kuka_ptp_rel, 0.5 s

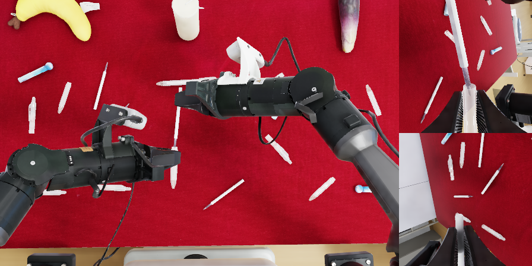R joints 21 111 -73 70 50 -15, 346 19 207, 6 84 -54, -9 -53 -84, 5. L joints -20 90 -46 -71 49 38, 250 42 206, 8 -81 -58, -20 -58 79, 10. Camera 257 -10 853, 5 0 -100, -2 -100 -1

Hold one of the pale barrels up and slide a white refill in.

R: PTP_REL {A1 0.97, A2 -1.91, A3 2.00, A4 0.34, A5 -0.73, A6 0.26}
R: GRIP(0.0)
L: PTP_REL {A1 0.00, A2 -0.08, A3 0.00, A4 0.00, A5 0.05, A6 0.00}
L: GRIP(0.0)
